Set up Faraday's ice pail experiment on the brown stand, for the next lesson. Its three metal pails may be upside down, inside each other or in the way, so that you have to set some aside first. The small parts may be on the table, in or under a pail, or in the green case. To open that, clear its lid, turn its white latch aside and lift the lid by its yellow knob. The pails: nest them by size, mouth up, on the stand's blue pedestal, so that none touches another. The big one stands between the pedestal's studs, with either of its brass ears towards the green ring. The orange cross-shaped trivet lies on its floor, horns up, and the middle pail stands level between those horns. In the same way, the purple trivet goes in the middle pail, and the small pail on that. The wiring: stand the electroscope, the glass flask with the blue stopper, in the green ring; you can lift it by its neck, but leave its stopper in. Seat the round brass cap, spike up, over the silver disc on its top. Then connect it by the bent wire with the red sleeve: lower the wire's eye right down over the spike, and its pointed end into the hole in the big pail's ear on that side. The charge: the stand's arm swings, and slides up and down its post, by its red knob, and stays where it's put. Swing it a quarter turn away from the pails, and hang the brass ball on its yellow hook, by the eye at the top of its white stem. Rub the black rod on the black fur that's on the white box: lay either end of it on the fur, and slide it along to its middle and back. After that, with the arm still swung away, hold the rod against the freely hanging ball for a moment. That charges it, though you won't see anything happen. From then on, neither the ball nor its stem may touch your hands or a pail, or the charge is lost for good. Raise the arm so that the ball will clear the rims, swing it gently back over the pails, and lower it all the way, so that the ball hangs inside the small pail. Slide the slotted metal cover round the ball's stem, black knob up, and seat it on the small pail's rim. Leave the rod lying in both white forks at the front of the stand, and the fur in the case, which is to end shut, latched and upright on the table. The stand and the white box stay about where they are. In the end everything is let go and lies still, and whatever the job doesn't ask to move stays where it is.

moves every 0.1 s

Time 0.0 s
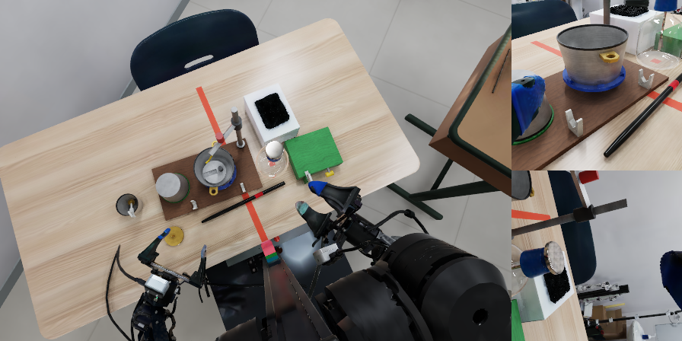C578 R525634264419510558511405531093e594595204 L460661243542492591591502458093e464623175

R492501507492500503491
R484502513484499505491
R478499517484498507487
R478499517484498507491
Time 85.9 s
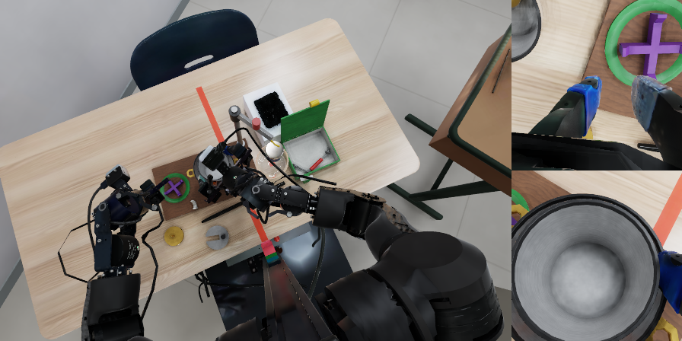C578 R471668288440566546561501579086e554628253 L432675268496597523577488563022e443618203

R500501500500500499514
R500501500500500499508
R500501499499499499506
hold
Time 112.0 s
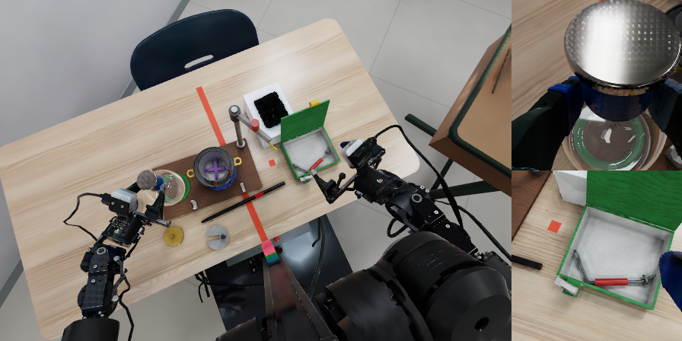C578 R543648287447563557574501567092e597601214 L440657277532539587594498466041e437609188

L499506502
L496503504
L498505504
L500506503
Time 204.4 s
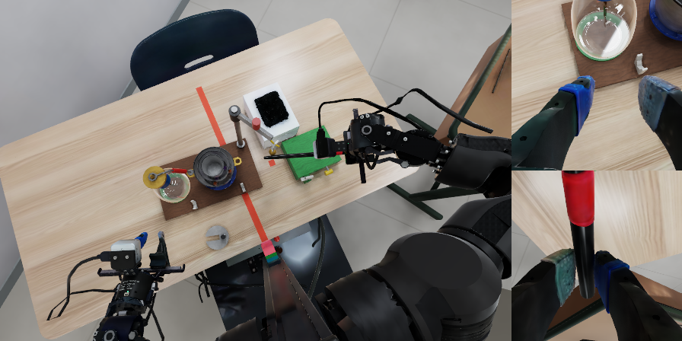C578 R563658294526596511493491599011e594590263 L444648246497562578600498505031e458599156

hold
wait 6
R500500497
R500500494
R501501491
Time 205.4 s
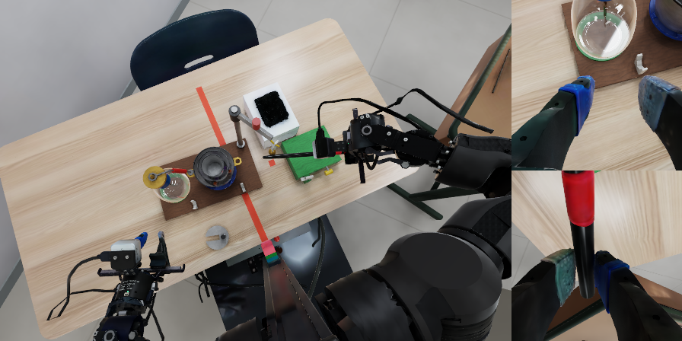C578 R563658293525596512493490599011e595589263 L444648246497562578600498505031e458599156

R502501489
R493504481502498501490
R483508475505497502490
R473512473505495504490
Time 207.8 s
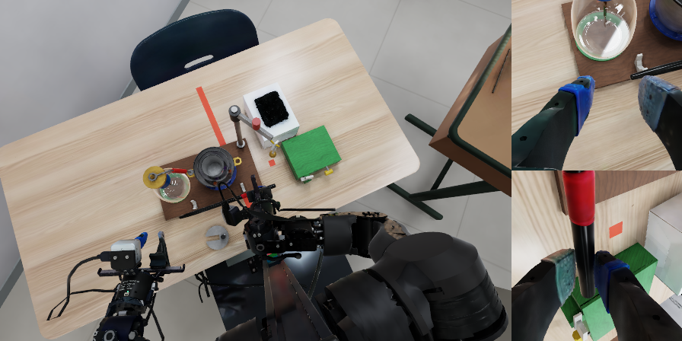C578 R504677272504582557475446580011e557631244 L444648246497562578600498505031e458599156

R487501509502501497490
R492504506e487502493
R495506506e491502491
R497508502500501499490
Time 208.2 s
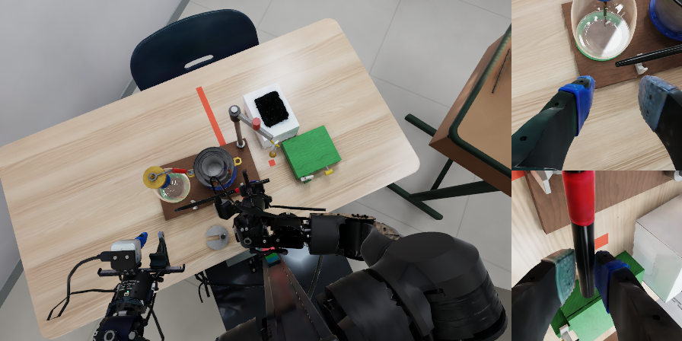C578 R500678275506581558475445580011e551631243 L444648246497562578600498505031e458599156

R497507501
R496506502501500499490
R496505503
R495504503
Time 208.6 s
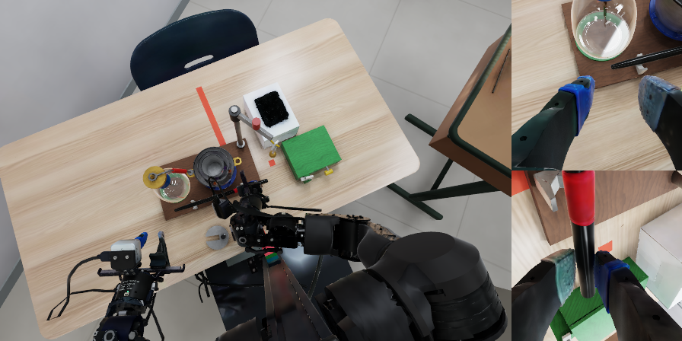C578 R499681276508581558474445580011e549631243 L444648246497562578600498505031e458599156

R497502502
hold
hold
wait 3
R499504501499499501490
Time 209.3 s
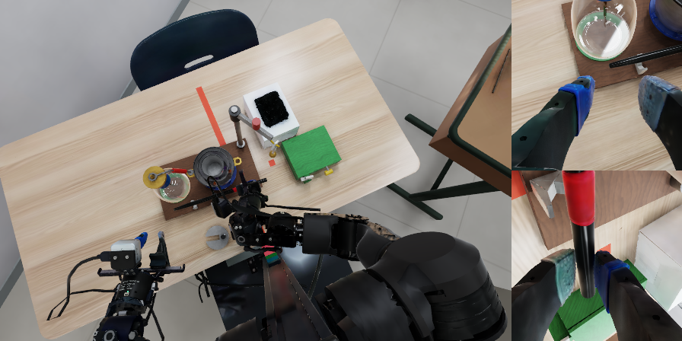C578 R498681276507581558474445579011e548631243 L444648246497562578600498505031e458599156

R498508501499498503490
R500510501
R502510500
R501508500
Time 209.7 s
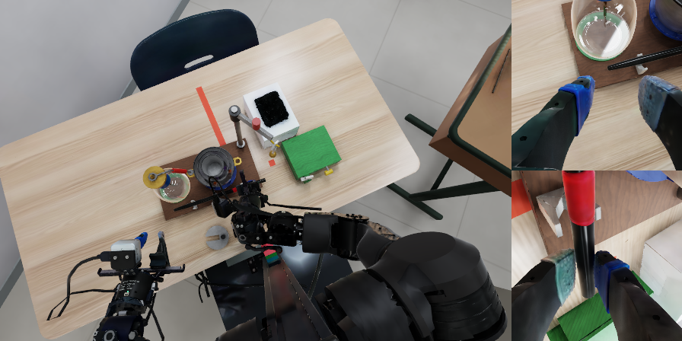C578 R498685276505582558475445580011e548631243 L444648246497562578600498505031e458599156

R501507500
R500507500
R501508499
R500505499
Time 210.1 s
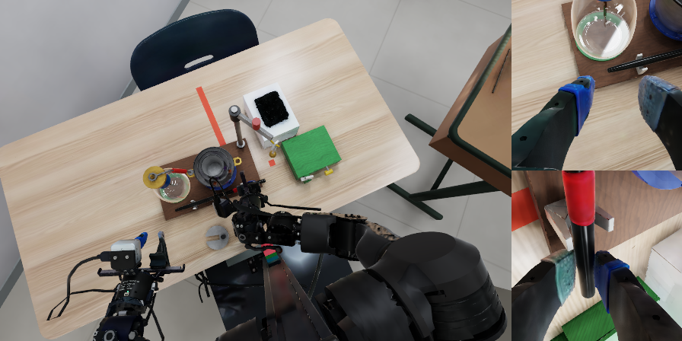C578 R498688276505581558475445580011e548631243 L444648246497562578600498505031e458599156

hold
hold
R500500500500499500514
R500500500500499500511
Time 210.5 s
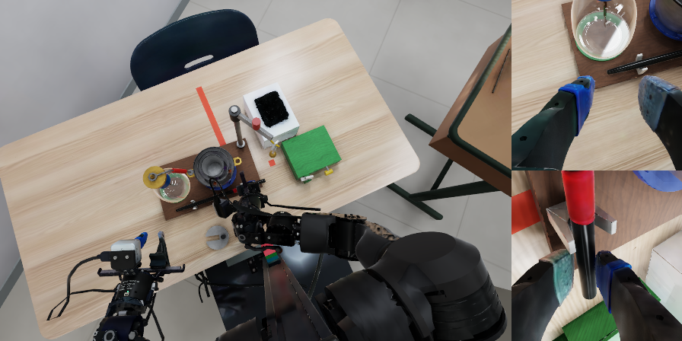C578 R498688276505581558474445579013e548631243 L444648246497562578600498505031e458599156

R500500500500499500508
hold
hold
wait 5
R499487490
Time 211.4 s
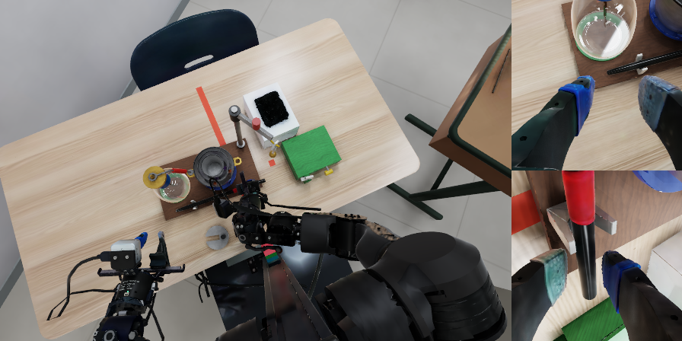C578 R498687276504581558474445579021e548631243 L444648246497562578600498505031e458599156

R498474481
R493465481497500507509
R490460488495500513509
R490459498495500516514
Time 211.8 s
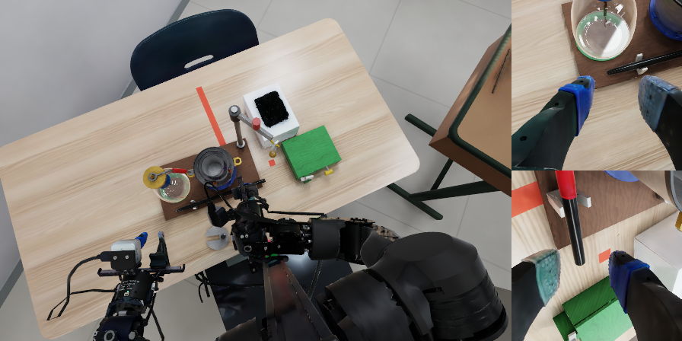C578 R494673271494583555479445581032e552631241 L444648246497562578600498505031e458599156

R489461503494500518510e511501492
R490462505494500518505e508501490
R490462504493501518500
R492461505493501518500
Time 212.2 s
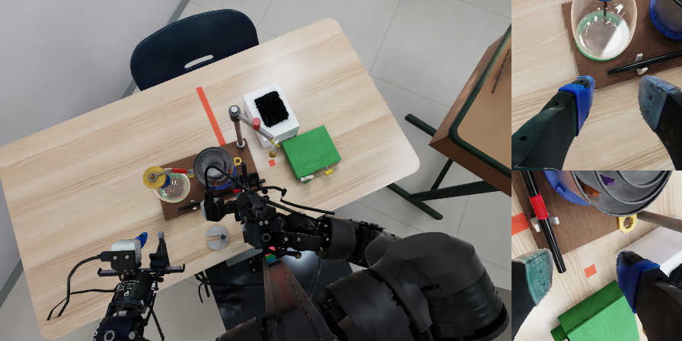C578 R490657272472584546492450586039e555631240 L444648246497562578600498505031e458599156

R495459508493501517500
R500457511492502516500
R502455513492503516500
R506453515491504515500
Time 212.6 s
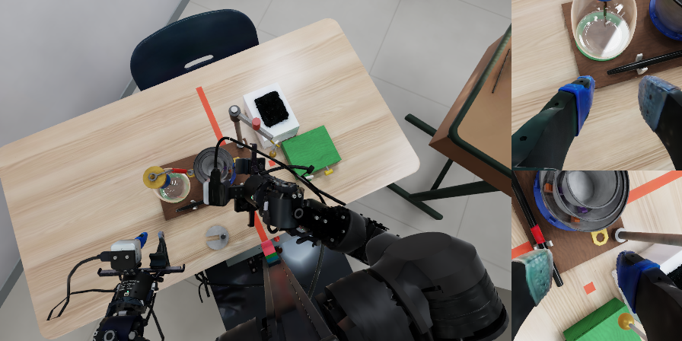C578 R489640274452581534505464593039e556630244 L444648246497562578600498505031e458599156

R510453516490504513500e536458587
R518453526493505510500
R514454521490505513500
R517463523489507512500e524478514
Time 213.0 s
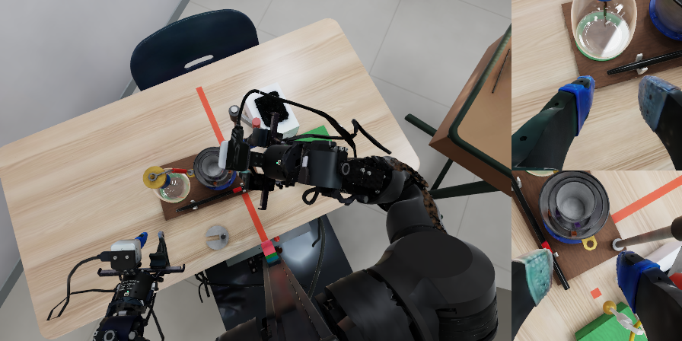C578 R494623281440577523514481597039e567618265 L444648246497562578600498505031e458599156

R522469528489509511500e530477509
R524484528492509508500
R520496524494508505500
R516504516494506502500
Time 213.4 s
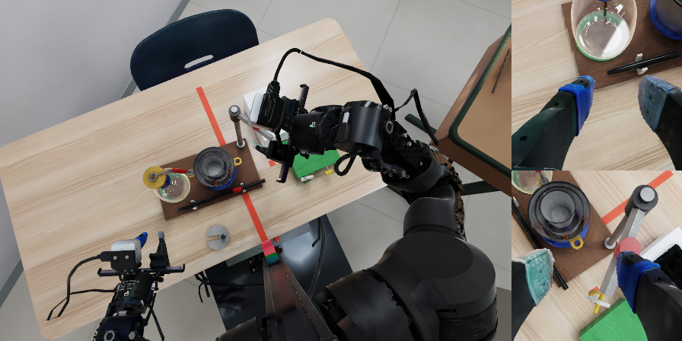C578 R502616291435572522526494596039e577611266 L444648246497562578600498505031e458599156

R513503512495505502500e522483497
R509501509497503502500e521481500
R507505509498503500500
R502506507498502501500
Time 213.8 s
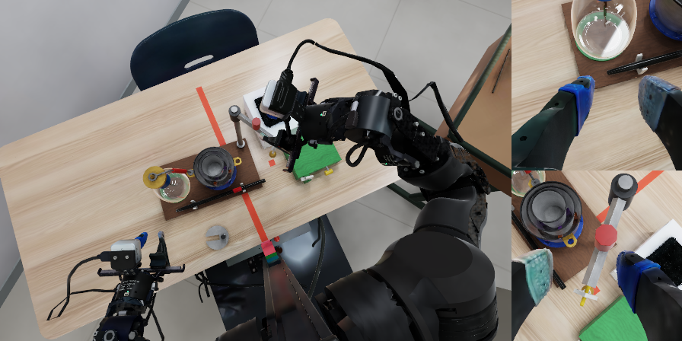C578 R505617295433571522530498595039e583607265 L444648246497562578600498505031e458599156

R503507507498502500500
R503507506497502500500e505495500
R502505507498502501500e505494500
R503506507498502500500
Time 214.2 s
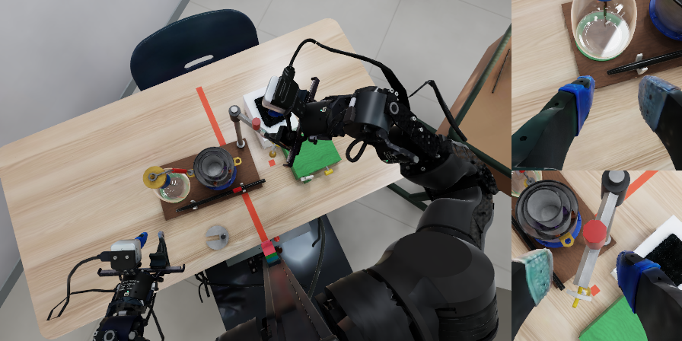C578 R506619297433571522532501595039e584606265 L444648246497562578600498505031e458599156

R502504506
R501503502
hold
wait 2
R493508503
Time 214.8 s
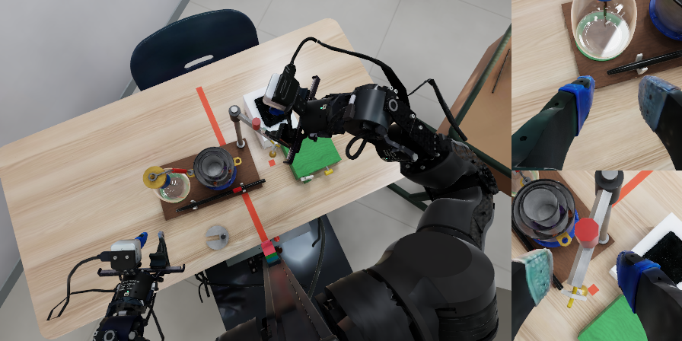C578 R506620298434572522533501594039e584606265 L444648246497562578600498505031e458599156

R486515505
R484517505
R486515505
R491510504
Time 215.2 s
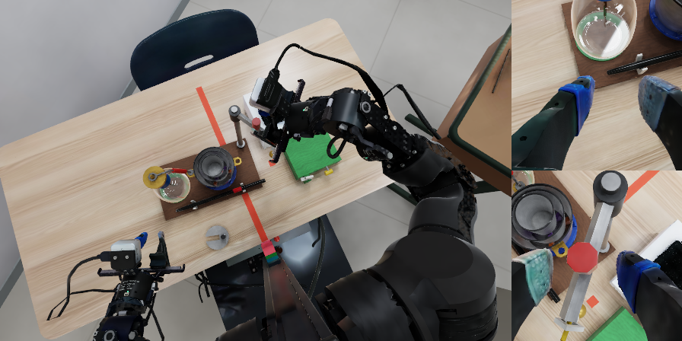C578 R501626300434572522533502594039e579610266 L444648246497562578600498505031e458599156

R494507502
R497503502
hold
R500499501500501501460
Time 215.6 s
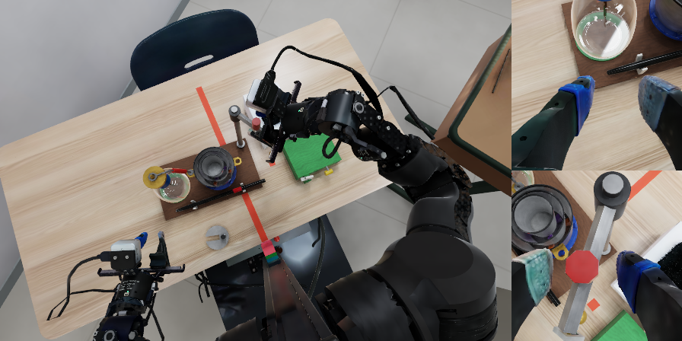C578 R500628300434572522533502594039e578611266 L444648246497562578600498505031e458599156

R500499501500501501460
R500500500500500500476
R500500500500500500483
R500500500500500500483
R500500500500500500483
R500499500
R500497500
R498497498
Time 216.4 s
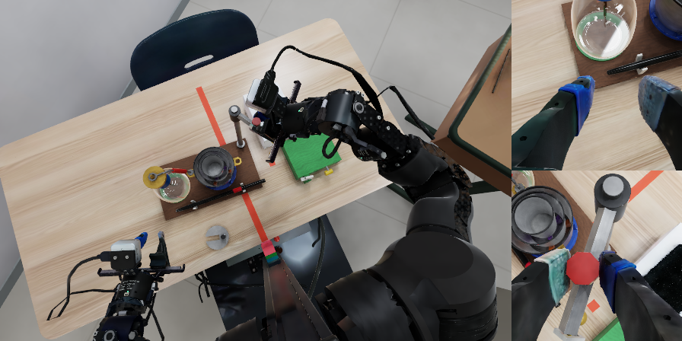C578 R499628300434571522533502594017e578611266 L444648246497562578600498505031e458599156

R497498497
R494498494
R492497492
R487498490
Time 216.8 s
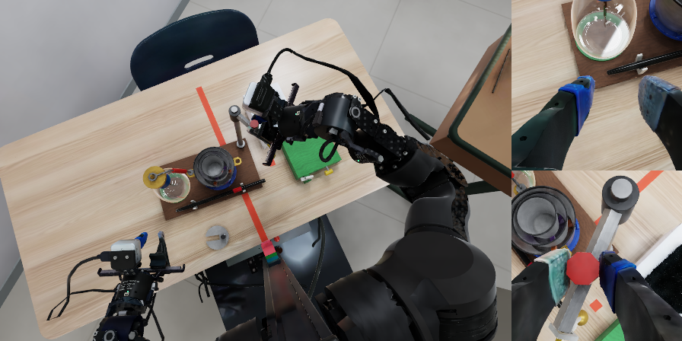C578 R498628299435572523534501594017e577611266 L444648246497562578600498505031e458599156

R485498490
R483497491
R483497493
R482497496
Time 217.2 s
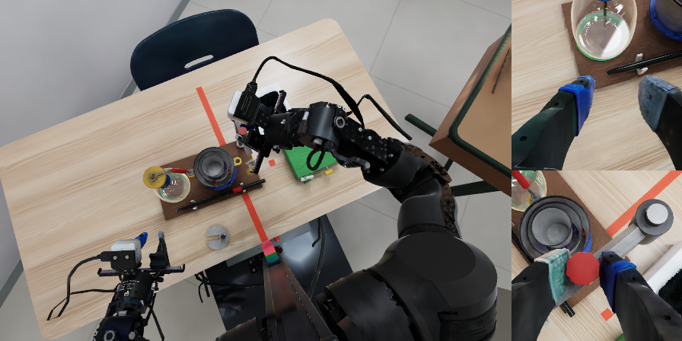C578 R492628295435572522533501594017e572613268 L444648246497562578600498505031e458599156

R482498498
R482498500
R483498502
R489498502
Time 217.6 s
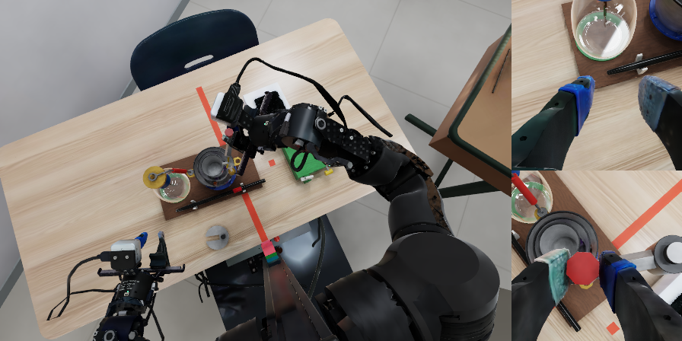C578 R485628294434572521532501595017e566614270 L444648246497562578600498505031e458599156

R491498503e494495507
R490498504e494494508
R490498505
R494498503
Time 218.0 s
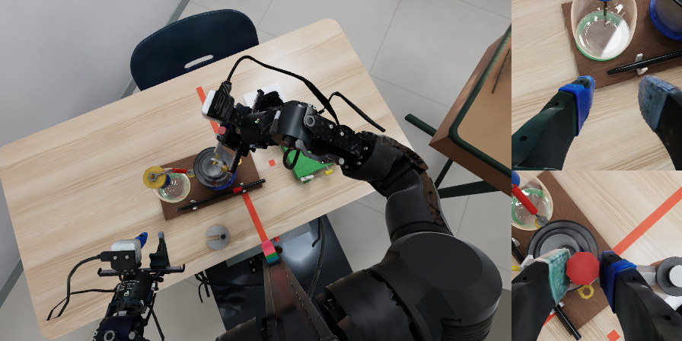C578 R482628295434572521532501595017e563613272 L444648246497562578600498505031e458599156

R495498503
R494498504
R493498505
R494498505
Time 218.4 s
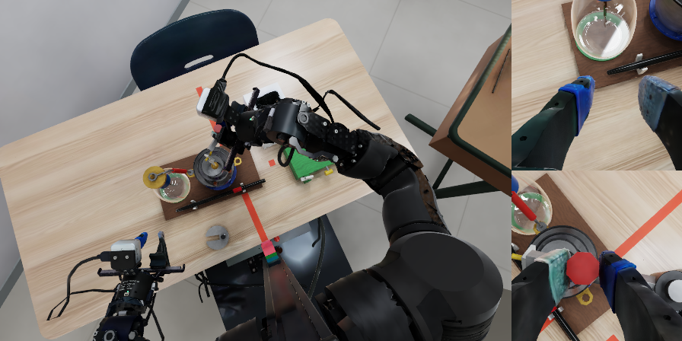C578 R480628297434572521532501595017e561613273 L444648246497562578600498505031e458599156

R495498505
R497498503
R498498502
R499498502
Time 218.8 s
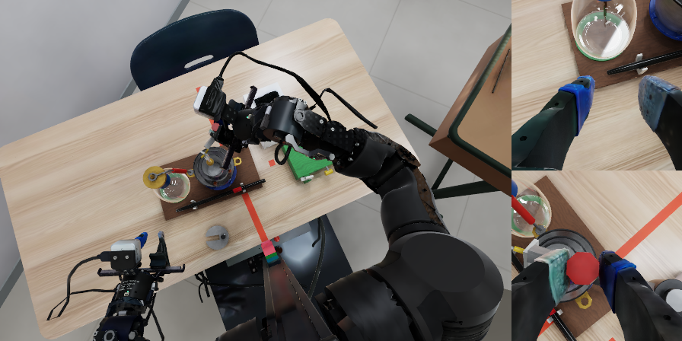C578 R479628297434572521532501595017e560613273 L444648246497562578600498505031e458599156

R499498502
R500498501
R500498501
R499498501
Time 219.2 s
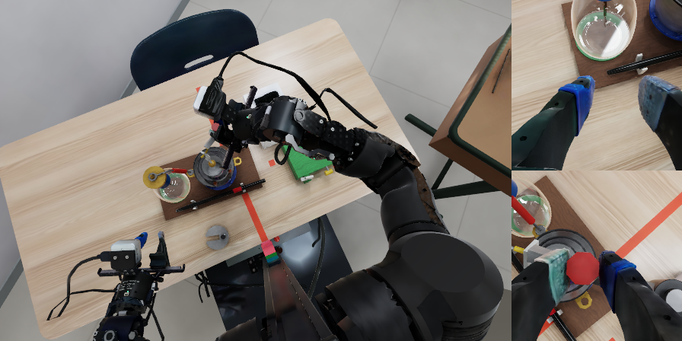C578 R479628297434572521532501595017e560613273 L444648246497562578600498505031e458599156

R499499501
hold
hold
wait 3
R500508501
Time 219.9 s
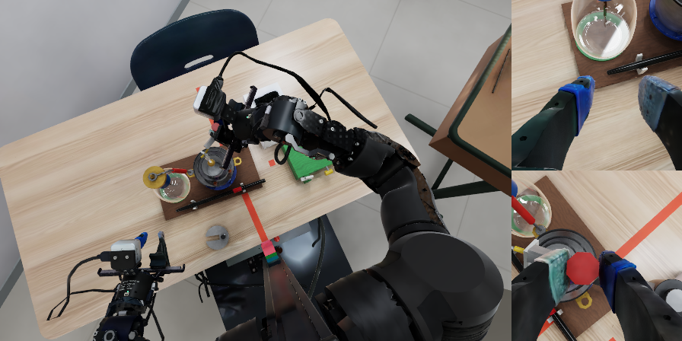C578 R479628297434572521532502595017e560613273 L444648246497562578600498505031e458599156

R500518501
R500524500
R501524499
R501518499
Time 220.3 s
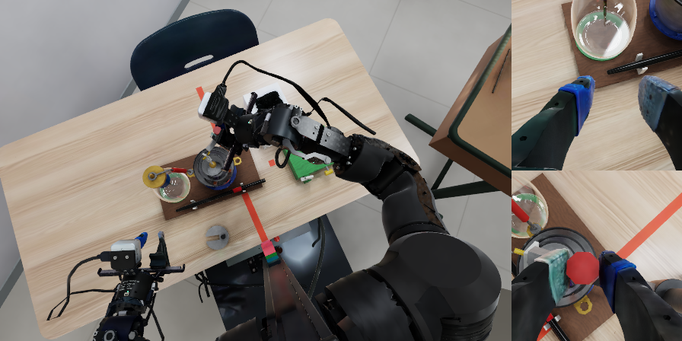C578 R479634298433571522533502594017e561615271 L444648246497562578600498505031e458599156

R501516499
R501515498
R501514499
R501513499
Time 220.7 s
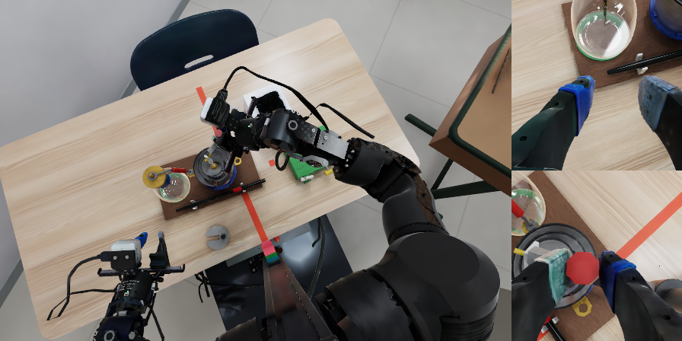C578 R479638298433571522533502594017e562616270 L444648246497562578600498505031e458599156

R501511498
R501511498
R501511498
R501511499
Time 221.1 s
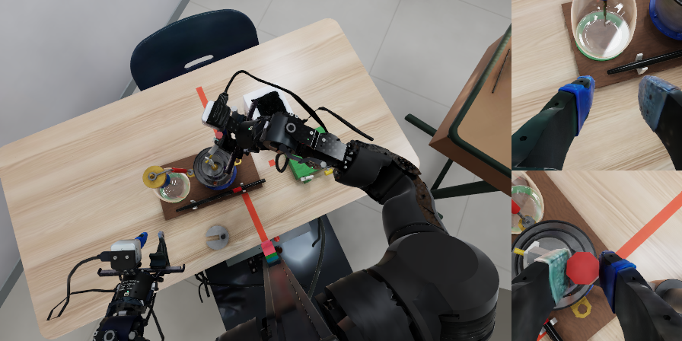C578 R479641297433571522533502594017e562617269 L444648246497562578600498505031e458599156

R501508499
R501506499
R501505500
R501506500
R501506500
R501506500
R501506499
R501505500
R501505500
R501506500
R501506499
R501505500
R501505500
R501506500500500498523
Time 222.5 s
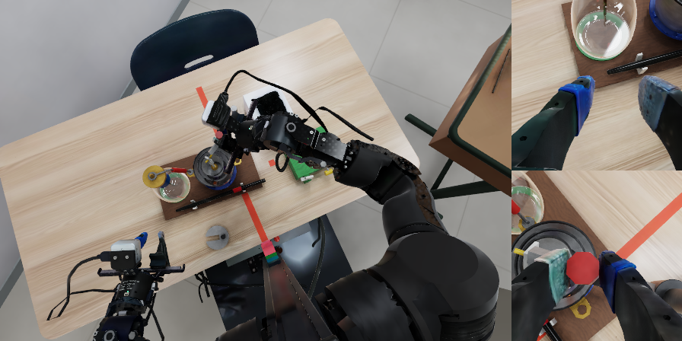C578 R478641298433571522533502594017e562617269 L444648246497562578600498505031e458599156

R501506499500500498523
R502506499500500498517
R503505498
R503504499
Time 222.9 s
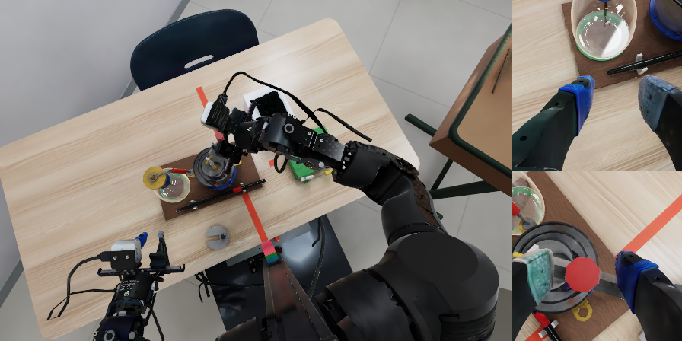C578 R478642297433571521533503594038e562617269 L444648246497562578600498505031e458599156

R502503499
R502502499
R512496491500498500500
R523491482500495502500
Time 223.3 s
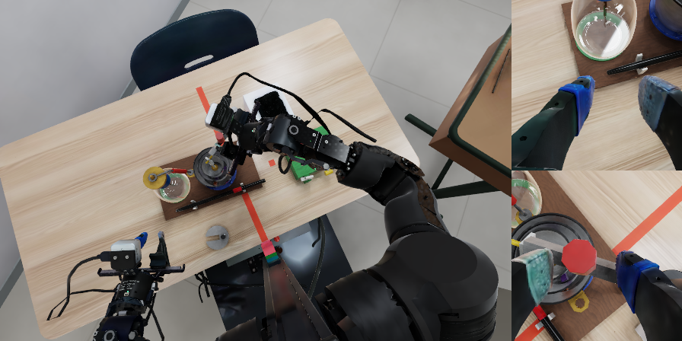C578 R482642296433571521532501595038e565617268 L444648246497562578600498505031e458599156

R520489480499495503500
R512503476499492504489
R506515471499489506489
R508524468498489505494
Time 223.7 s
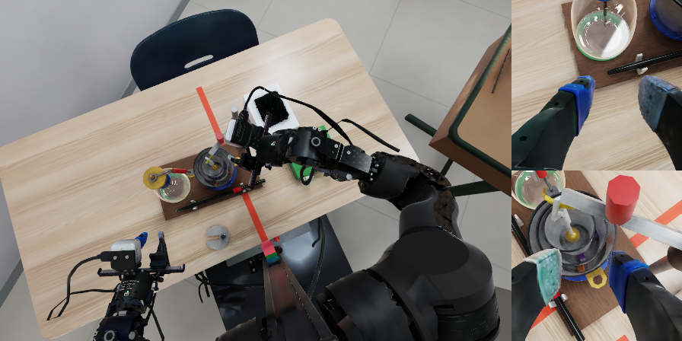C578 R487643289428567516524503597028e574616264 L444648246497562578600498505031e458599156

R505516477498492503500
R505516478498492503500
R504518474499490505500
R508526469498489504500
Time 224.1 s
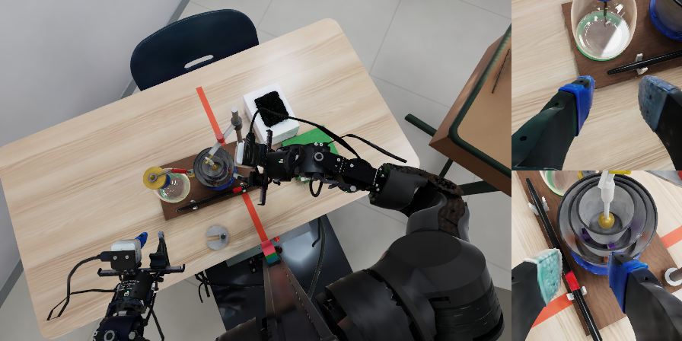C578 R489651279422562505509503600028e579616259 L444648246497562578600498505031e458599156

R505517478498492503500
R504517479498493503500
R501520475499490505500
R504527468497488503500
